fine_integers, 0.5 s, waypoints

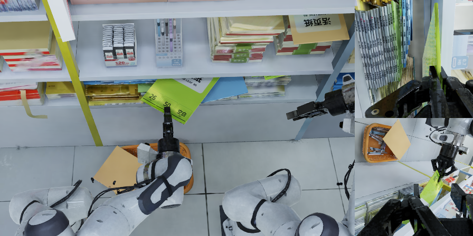R 223 -438 72, 1 81 -59, -29 56 77, 48. L 329 -40 -57, 100 1 2, -2 -3 100, 7. Camera -415 -46 1306, 46 -2 -89, -4 -100 0
22294,-43754,7230,-3915,26499,13513,4820,32943,-4030,-5735,12140,11837,12497,685

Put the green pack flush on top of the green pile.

18575,-47457,7193,-6310,26194,18149,4840,22548,-13768,-2943,14193,7699,9272,41
